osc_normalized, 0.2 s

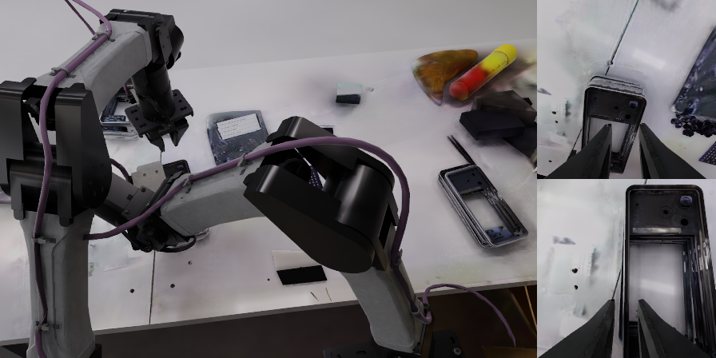R 295 125 49, 59 13 -79, 21 -98 0, 19. L 424 102 107, 2 2 -100, 42 -91 -1, 22. Camera -123 -8 706, 59 -9 -81, -14 -99 0

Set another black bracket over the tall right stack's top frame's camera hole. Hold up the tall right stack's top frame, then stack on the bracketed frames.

[0.009, 0.009, 0.071, 0.033, -0.028, 0.000, 0.58, 0.012, 0.088, 0.048, 0.000, 0.000, 0.000, 0.50]
